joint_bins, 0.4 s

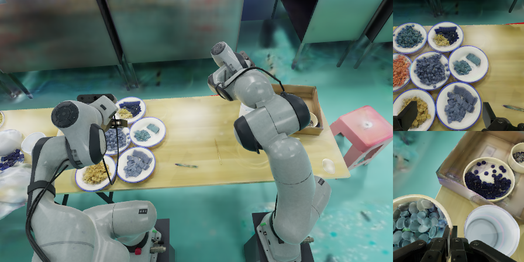R joints 45 31 -37 -97 -15 127 91, 700 -248 231, 20 -48 -86, -93 -36 -2, 5. L joints 4 -65 5 -161 2 125 8, 349 361 409, 50 1 -87, -2 -100 -2, 87. Camera -200 35 1171, 55 -1 -84, -6 -100 -3

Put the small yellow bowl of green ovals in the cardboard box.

117 129 124 129 131 123 134 0 128 128 128 128 128 128 128 254
